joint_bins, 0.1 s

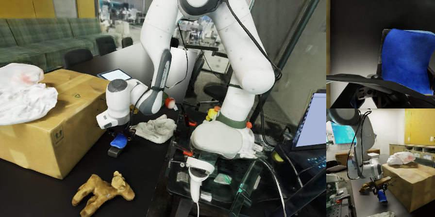R joints 0 40 13 -127 -59 158 -29, 467 122 64, 6 -19 -98, -99 -10 -4, 62. Camera 185 661 647, 16 -84 -52, -95 -28 16

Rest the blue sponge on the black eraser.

128 128 128 128 128 128 128 63
